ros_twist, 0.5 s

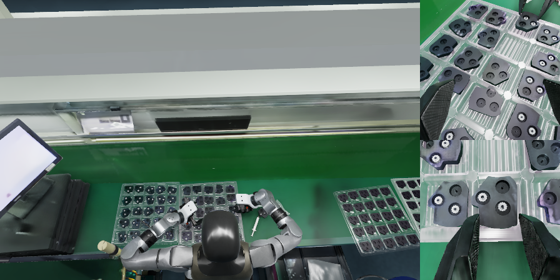R 245 -104 26, -3 64 -77, 100 1 -3, 33. L 221 78 83, 41 -72 -56, -87 -49 -1, 81. Camera -128 38 1177, 56 -1 -83, -3 -100 -1

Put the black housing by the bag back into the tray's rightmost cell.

right_twist: {linear: {x: 0.000, y: 0.000, z: -0.009}, angular: {x: 0.00, y: 0.00, z: 0.00}}
right_gripper: {position: 0.023}
left_twist: {linear: {x: 0.002, y: 0.007, z: 0.001}, angular: {x: -0.01, y: 0.01, z: 0.01}}
left_gripper: {position: 0.082}
